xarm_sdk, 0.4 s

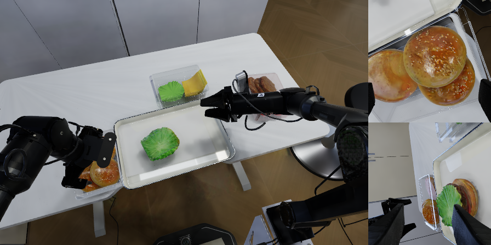R 330 -138 147, 35 88 -32, -13 -30 -95, 47. L 253 205 116, 12 -1 -99, -93 36 -12, 100. Camera 11 12 639, 50 -12 -86, -24 -97 0
right.set_servo_cartesian([330.0, -137.8, 147.0, -108.8, 0.5, -22.1])
right.set_gripper_position(403)
left.set_servo_cartesian([253.5, 205.1, 115.8, -173.4, 2.0, -110.9])
left.set_gripper_position(850)

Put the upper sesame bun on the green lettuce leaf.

right.set_servo_cartesian([329.4, -137.8, 150.9, -108.7, 0.0, -21.8])
left.set_servo_cartesian([254.6, 203.9, 106.6, -175.7, 1.9, -111.5])
